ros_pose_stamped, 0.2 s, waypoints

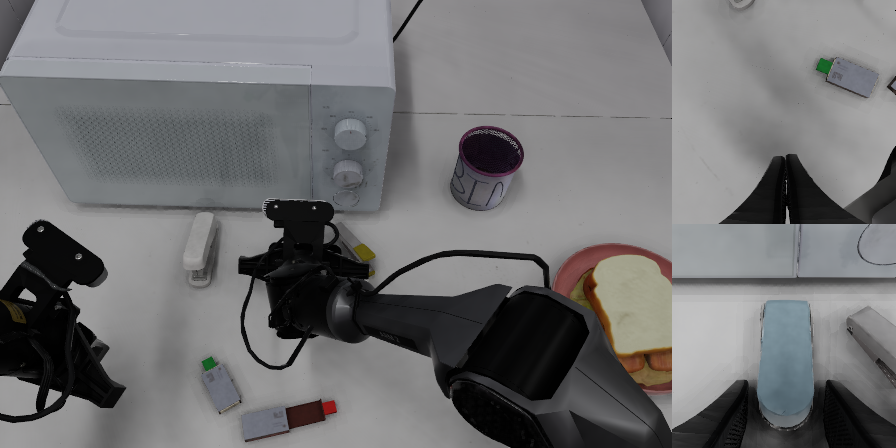R 422 35 13, 67 0 -74, -2 -100 -2, 40. L 222 235 156, 29 -19 -94, -56 -83 0, 0. Camera 5 6 708, 56 -1 -83, 1 -100 2
right_pose: {position: {x: 0.4215, y: 0.0350, z: 0.0131}, orientation: {x: -0.932, y: 0.014, z: -0.361, w: 0.005}}
right_gripper: {position: 0.0404}
left_pose: {position: {x: 0.2218, y: 0.2349, z: 0.1560}, orientation: {x: 0.942, y: -0.287, z: 0.167, w: 0.048}}
left_gripper: {position: 0.0000}

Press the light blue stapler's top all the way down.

right_pose: {position: {x: 0.4214, y: 0.0334, z: 0.0124}, orientation: {x: -0.932, y: 0.019, z: -0.361, w: 0.004}}
right_gripper: {position: 0.0416}
left_pose: {position: {x: 0.2224, y: 0.2355, z: 0.1558}, orientation: {x: 0.942, y: -0.287, z: 0.167, w: 0.045}}
